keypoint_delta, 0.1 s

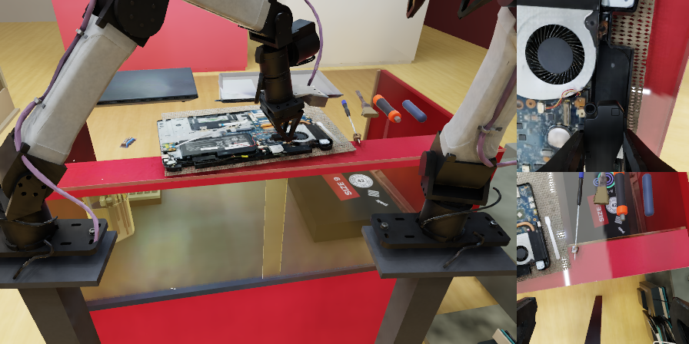R 325 115 709, -2 88 47, 100 0 3, 90. L 65 367 707, 20 98 8, 35 1 -93, 24. Camera 417, 1 55 83, 100 -2 0

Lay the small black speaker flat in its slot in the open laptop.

R500500500 L513495503501497507511498488
